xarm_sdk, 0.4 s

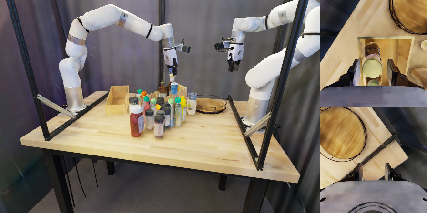R 269 -442 252, 0 0 -100, 74 -67 0, 47. L 234 -53 222, 12 -17 -98, -82 -57 0, 47. Camera -1010 -186 502, 91 16 -39, 17 -98 0
right.set_servo_cartesian([269.1, -442.2, 252.0, 180.0, 0.3, 47.8])
right.set_gripper_position(450)
left.set_servo_cartesian([234.3, -53.1, 221.8, -179.9, -11.9, -55.1])
left.set_gripper_position(450)

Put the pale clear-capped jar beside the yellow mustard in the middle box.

right.set_servo_cartesian([213.2, -373.5, 225.2, 180.0, 0.3, 48.3])
right.set_gripper_position(534)
left.set_servo_cartesian([221.5, -20.7, 278.1, -179.9, -10.4, -55.1])
left.set_gripper_position(453)
